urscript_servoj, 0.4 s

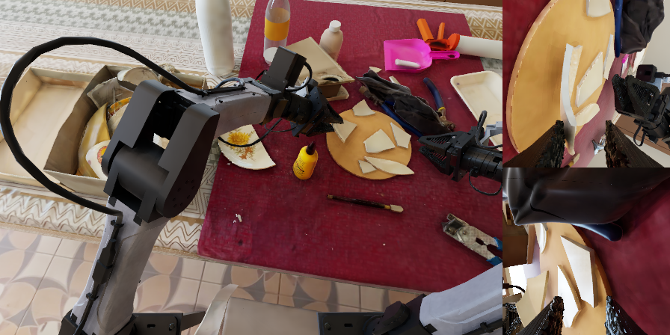R joints -45 122 73 -28 -58 10, 385 -412 35, 68 51 -52, -37 -37 -85, 29. L joints -33 141 104 -7 47 -62, 428 -198 62, 0 -88 -47, 14 -47 87, 29. Camera 59 -4 561, 45 0 -89, 0 -100 0
servoj([-0.7857, 2.1352, 1.2663, -0.4801, -1.0079, 0.1794]) # right
rq_move(176) # right
servoj([-0.5770, 2.4525, 1.8186, -0.1289, 0.8261, -1.0885]) # left
rq_move(178) # left

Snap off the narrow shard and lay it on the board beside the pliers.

servoj([-0.8688, 2.0619, 1.4809, -0.9677, -1.0562, -0.0183]) # right
rq_move(130) # right
servoj([-0.5441, 2.4584, 1.7575, -0.1581, 0.8807, -1.0358]) # left
rq_move(174) # left
